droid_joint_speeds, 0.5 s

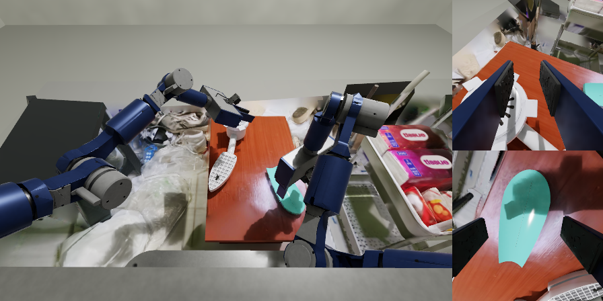R joints -69 129 102 -110 -47 117 121, 449 -203 75, 0 0 -100, -57 82 0, 86. L joints -143 -115 108 -36 -40 52 44, 698 -79 130, 30 -76 -57, -90 -42 8, 29. Torso joints 54. Base. Camera 120 -2 640, 63 0 -77, 0 -100 1

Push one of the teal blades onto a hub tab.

[0.00, 0.00, 0.00, 0.00, 0.00, 0.00, 0.00, 0.00, 0.27, -0.18, -0.23, -0.52, 0.88, 0.24, -0.73, 0.66, 0.000, 0.000, 0.000, 0.000]
